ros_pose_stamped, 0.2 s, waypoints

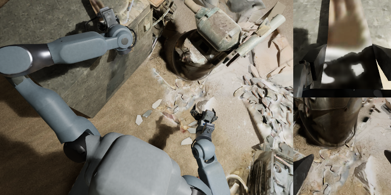R 420 -213 373, 81 12 -57, 15 -99 0, 101. L 554 435 605, 49 61 -62, 78 -62 0, 66. Camera 115 6 1428, 20 9 -98, 42 -91 0
right_pose: {position: {x: 0.4196, y: -0.2135, z: 0.3728}, orientation: {x: -0.884, y: -0.066, z: -0.462, w: 0.035}}
right_gripper: {position: 0.1014}
left_pose: {position: {x: 0.5540, y: 0.4355, z: 0.6054}, orientation: {x: -0.811, y: -0.391, z: -0.392, w: 0.189}}
left_gripper: {position: 0.0656}

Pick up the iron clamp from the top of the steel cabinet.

left_pose: {position: {x: 0.5515, y: 0.4048, z: 0.6317}, orientation: {x: -0.816, y: -0.353, z: -0.429, w: 0.160}}
left_gripper: {position: 0.0253}
